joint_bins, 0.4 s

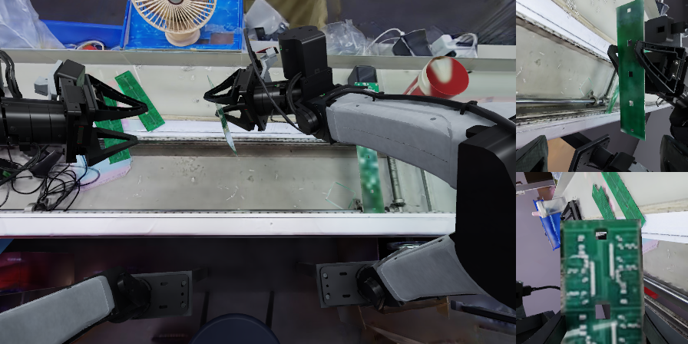R joints 24 101 53 13 -49 72, 342 60 252, 18 91 -37, -24 -33 -91, 44. L joints 20 83 66 -75 54 -7, 268 184 316, 26 -77 -58, 33 -50 80, 70. Camera 65 10 684, 30 -5 -95, -5 -100 3

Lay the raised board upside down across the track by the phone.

139 118 127 97 162 102 86 132 147 142 136 89 135 184
